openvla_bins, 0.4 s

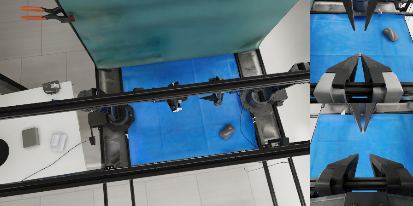R 262 -42 1161, -85 24 46, -12 -96 26, 17. L 173 -28 1160, 86 2 51, 14 95 -28, 4. Camera 1396, 0 -27 -96

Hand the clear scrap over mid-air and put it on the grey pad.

153 121 114 128 128 128 80 54 81 156 118 85 89 0
